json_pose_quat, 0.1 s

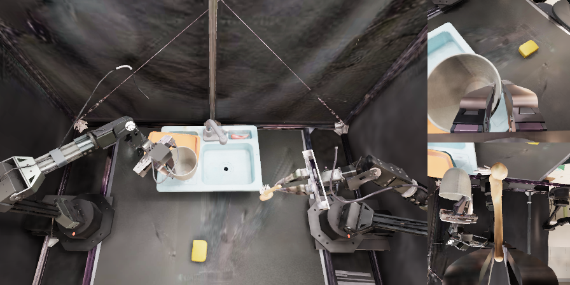R 31 -177 378, -9 89 -45, -99 -13 -5, 8. L 116 127 233, -38 -52 -77, -79 61 -2, 6. Camera -174 3 1055, 44 -1 -90, 1 -100 1
{"right": {"position": [0.031, -0.177, 0.378], "rotation": [0.362, -0.647, 0.553, 0.380], "gripper": 0.008}, "left": {"position": [0.116, 0.127, 0.233], "rotation": [0.301, 0.413, -0.845, 0.160], "gripper": 0.006}}

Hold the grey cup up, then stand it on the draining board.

{"right": {"rotation": [0.362, -0.647, 0.554, 0.379], "gripper": 0.000}, "left": {"position": [0.108, 0.144, 0.215], "rotation": [0.308, 0.396, -0.853, 0.144], "gripper": 0.000}}
